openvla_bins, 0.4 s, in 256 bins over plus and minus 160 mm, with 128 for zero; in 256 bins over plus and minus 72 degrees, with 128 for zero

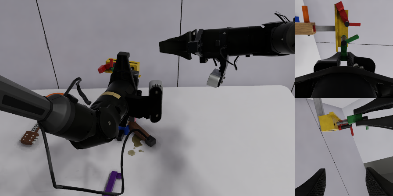R 45 -115 680, -94 0 34, -33 26 -91, 49. L -31 -46 697, 25 -45 86, 4 -88 -47, 12. Camera 618, 0 -78 -62

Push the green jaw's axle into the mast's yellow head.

128 128 128 128 128 128 125 129 126 131 128 128 128 0
